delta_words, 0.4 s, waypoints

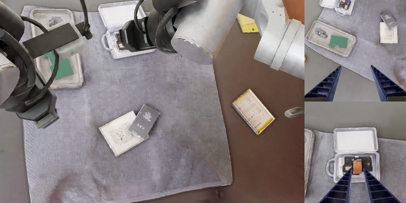R 203 685 428, -15 90 41, 94 0 35, 27. L 29 626 266, 40 87 30, 61 0 -80, 70. Camera 711, 30 87 38, 94 -33 0

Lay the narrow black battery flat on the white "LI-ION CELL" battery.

R right 1 up 32 near 8 close 1 L right 0 tipaway 0 close 1
